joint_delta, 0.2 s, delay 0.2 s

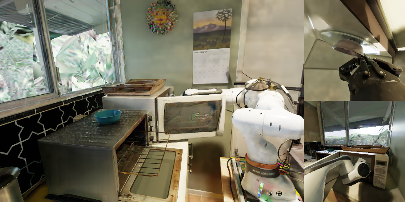R joints 69 -80 -98 -115 -26 147 -87, 603 -308 109, 73 49 -47, -65 71 -26, 7. Camera 220 762 499, 36 -91 -23, -93 -36 -4

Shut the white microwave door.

R511507492507490511503523
